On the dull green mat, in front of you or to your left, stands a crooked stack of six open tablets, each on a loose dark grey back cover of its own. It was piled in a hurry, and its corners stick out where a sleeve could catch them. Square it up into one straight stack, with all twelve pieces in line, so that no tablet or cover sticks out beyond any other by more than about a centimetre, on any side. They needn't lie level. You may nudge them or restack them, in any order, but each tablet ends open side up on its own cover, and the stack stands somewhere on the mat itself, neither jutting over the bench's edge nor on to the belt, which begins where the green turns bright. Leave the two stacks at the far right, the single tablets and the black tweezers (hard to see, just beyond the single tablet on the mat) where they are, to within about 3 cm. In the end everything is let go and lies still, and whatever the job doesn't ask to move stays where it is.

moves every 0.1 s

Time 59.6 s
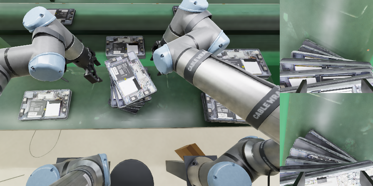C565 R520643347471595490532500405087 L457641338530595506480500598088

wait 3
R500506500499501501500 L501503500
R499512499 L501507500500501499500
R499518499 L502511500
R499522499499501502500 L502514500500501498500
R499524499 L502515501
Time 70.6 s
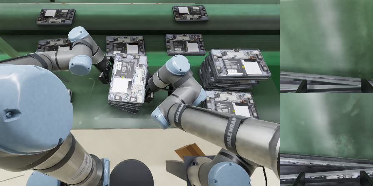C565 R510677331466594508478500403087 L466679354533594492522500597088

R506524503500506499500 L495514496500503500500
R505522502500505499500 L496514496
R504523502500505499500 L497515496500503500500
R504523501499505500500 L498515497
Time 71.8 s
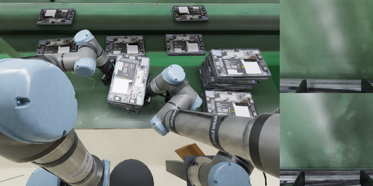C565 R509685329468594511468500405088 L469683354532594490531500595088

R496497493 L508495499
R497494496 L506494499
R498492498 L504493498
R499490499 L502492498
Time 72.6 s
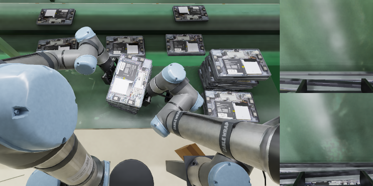C565 R509681328468594511467500405087 L471680353532594489533500594088

R500474500499500498500 L499487499501500502500
R500479500 L499489500
R500477501499500497500 L499486499501500503500
R500475501498500496500 L499482499501500504500
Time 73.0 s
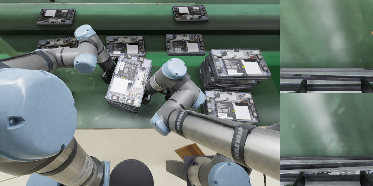C565 R509675328470595510467500405087 L471678353531595489533500594088

R500473501499500496500 L499475499502500505500
R501473501498500496500 L499469499502500505500
R500470501499500497500 L499465499502500503500
R500467502 L499463498
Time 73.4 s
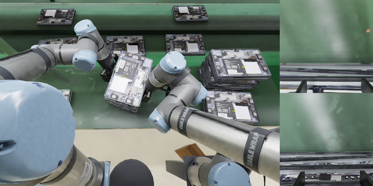C565 R509668328474596509467500406087 L470671353527596490533500594087

R500465502 L499463497
R500464502 L499462497
R500463503 L500462497
R500463503 L500462497
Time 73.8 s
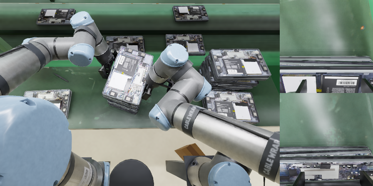C565 R509660328475596508467500405087 L470662353526596491533500594088

R500462503 L499462497
R500462503 L499462496
R499462503 L499462497
R500500500 L500500500
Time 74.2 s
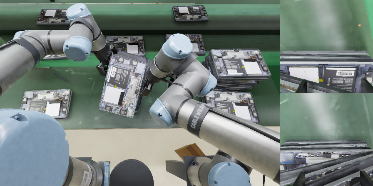C565 R509651329474596509467500406087 L470655352526596491533500594088

R500500500 L500500500
R500506500 L499506500
R501506499 L499507500
R501504499 L499504499
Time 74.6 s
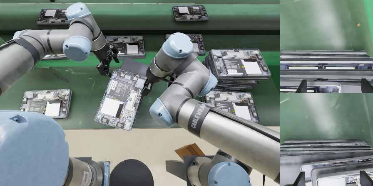C565 R509651329474596509467500406087 L470655352527596491533500594088

R501503499 L499503500
R501503499 L499502500
R501503499
R501503499
R501503499
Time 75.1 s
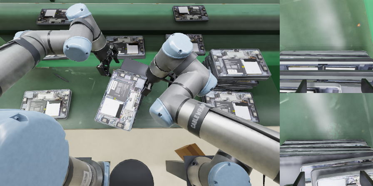C565 R509651329474596509467500406087 L470656352527596491533500594088

R501502499
hold
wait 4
R504499497 L494496499
R508499493 L489493498499499500500
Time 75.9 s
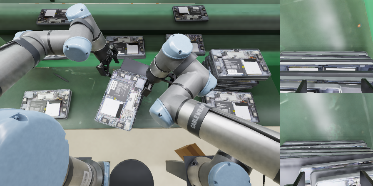C565 R509652329474596509467500406087 L470656352526596491533500594088

R512499490 L485490498499498500500
R513499489 L484489498
R511503488500500501500 L485488494500496501500
R508507488 L487489490500494501500
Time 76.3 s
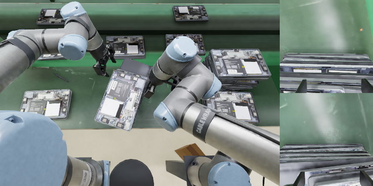C565 R512652327474596509467500406087 L466654352526596490532501595088

R505511489501500502500 L488489485501492501500
R503511490 L491491484500492501500
R501513491 L491492482500492501500
R500515492502500501500 L492492481500491500500
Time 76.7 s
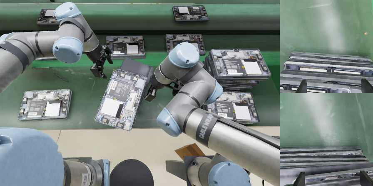C565 R513654324473596510467500405087 L464652348526596492526501597088

R500516493 L492492480500490500500
R500517493 L491492479501490500500
R500515494 L493493482501491500500
R500514495 L493494482501491501500
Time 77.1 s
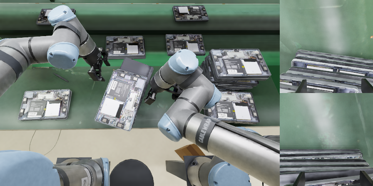C565 R513658322472595511467501405087 L461650343526596495517501599088

R500513497 L493494481500490501500
R500513498501500500500 L493494480500490501500
R500514498 L492494479500489501500
R499513499 L492495480500490500500
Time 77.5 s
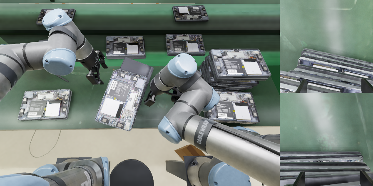C565 R513661321472595511467502405087 L460649338526596497509501600088

R499513499 L492495480501489500500
R499513499 L492495479501489500500
R499514499 L493495479501488500500
R499514499 L492495478501488501500
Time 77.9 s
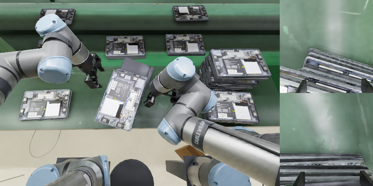C565 R513664321472595512467502405087 L458648334526597499501501600088

R500512499 L493495481500490501500
R500512499 L494496480500489501500
R500512500 L495496479500489501500
R499513500 L496497478500488501500
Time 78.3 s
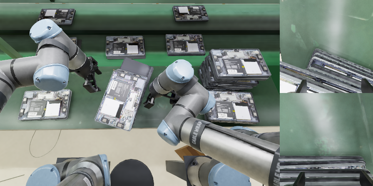C565 R512667321472595512467502405087 L456647329525597502491501600088

R499514500 L497497477501487501500
R499512500 L497498480501489500500
R499511500 L498498480501488501500
R498511500 L498498479501488501500
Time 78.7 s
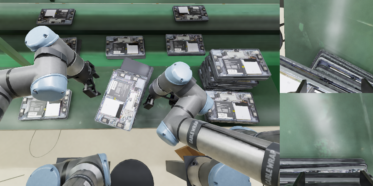C565 R512670321472595512467502405087 L455646324524597505480500598088

R498511501 L499498478501487501500
R497511501 L499498477500487501500
R498510501501500500500 L499498479500488501500
R497507501 L500498478500488501500
